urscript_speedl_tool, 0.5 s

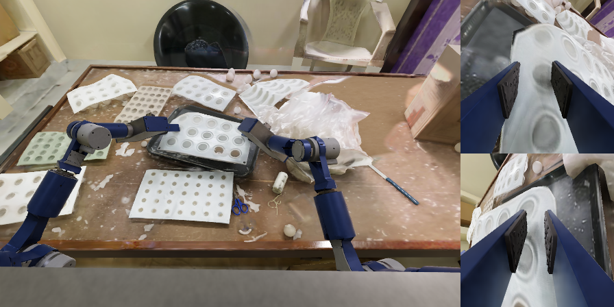R 61 545 552, -32 58 75, 74 65 -19, 17. L -209 543 579, 51 58 64, 83 -52 -20, 33. Base. Camera 657, 0 76 65, 100 0 0

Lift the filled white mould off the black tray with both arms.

speedl(in_tool([-0.090, 0.071, -0.167, -0.01, 0.00, 0.00]), a=5) # right
rq_move(215) # right
speedl(in_tool([-0.153, 0.084, -0.100, 0.01, 0.00, 0.00]), a=5) # left
rq_move(171) # left
set_base([0.000, 0.000, 0.000])
